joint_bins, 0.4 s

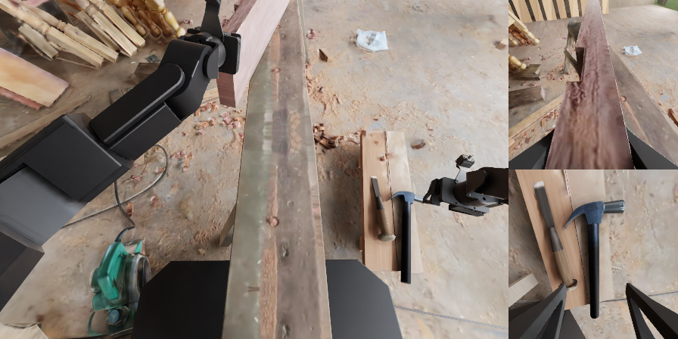R joints -47 64 97 -78 -109 -25 27, 442 -486 -148, 13 -5 -99, -33 -95 0, 64. L joints 44 -23 -53 93 39 32 -38, 707 79 144, 89 -29 -37, -31 -95 -1, 45. Torso joints 275. Base. Camera 216 27 442, 50 0 -87, -1 -100 0

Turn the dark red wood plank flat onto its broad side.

128 128 128 128 128 128 128 165 131 118 117 123 124 111 127 0 128 128 128 128
